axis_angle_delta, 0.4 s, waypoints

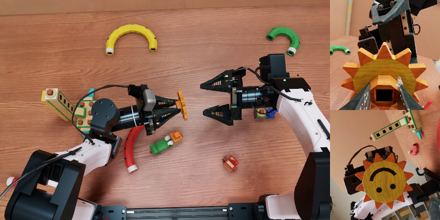R 290 -81 226, 4 98 -18, -45 -14 -88, 91. L 277 1 217, 20 -98 2, -96 -19 22, 26. Camera 19 24 908, 34 1 -94, -2 -100 -1

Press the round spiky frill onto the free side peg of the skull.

right position: -1.0 1.4 0.1; rotation: 0.68 -0.46 0.57 1.4; gripper: 9.2
left position: 0.0 0.0 0.0; rotation: -0.29 -0.76 0.59 0.1; gripper: 0.0
